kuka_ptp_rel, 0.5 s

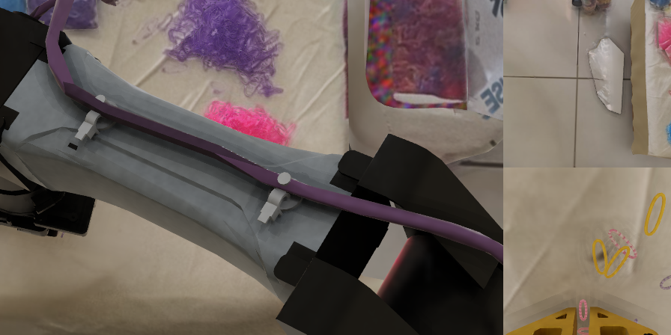R joints 58 131 103 -63 -1 71, 228 57 12, -2 -1 -100, -23 -97 1, 3. L joints 12 76 98 -84 5 12, 270 351 306, 48 1 -88, -1 -100 -2, 93. Camera 54 2 790, 25 -13 -96, -1 -99 13

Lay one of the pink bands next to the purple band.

R: PTP_REL {A1 -2.52, A2 -2.45, A3 9.94, A4 -7.25, A5 -0.10, A6 -5.83}
R: GRIP(0.0)
